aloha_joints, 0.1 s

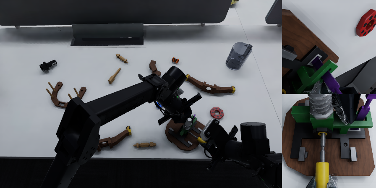R joints 6 61 16 -7 -29 -35, 233 -200 30, 46 52 -72, 76 -66 0, 14. L joints -47 136 114 -44 33 -65, 308 -158 51, -19 -63 -75, 28 -77 57, 0. Camera 4 4 707, 54 2 -84, -1 -100 -3
[-0.822, 2.376, 1.984, -0.764, 0.584, -1.133, 0.00, 0.105, 1.066, 0.274, -0.123, -0.508, -0.618, 0.16]

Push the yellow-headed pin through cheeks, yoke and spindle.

[-0.824, 2.381, 1.991, -0.779, 0.569, -1.138, 0.00, 0.143, 1.092, 0.280, -0.079, -0.484, -0.577, 0.00]
